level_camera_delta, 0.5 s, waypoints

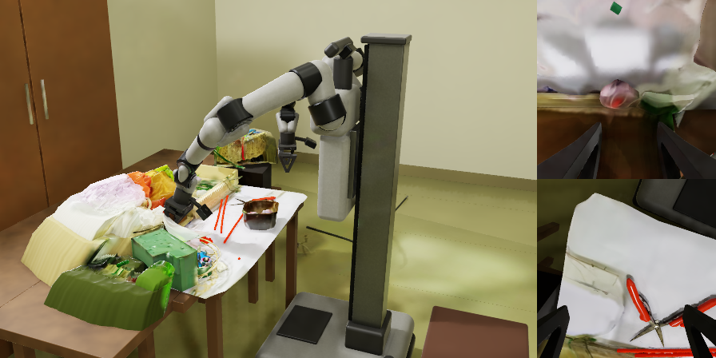R 70 694 2048, 0 100 0, -1 0 -100, 89. L -314 780 1717, -34 94 11, -34 -1 -94, 43. Camera 831, 0 34 94, 100 0 0

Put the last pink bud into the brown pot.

R500500500500500500501 L506534506500502498501
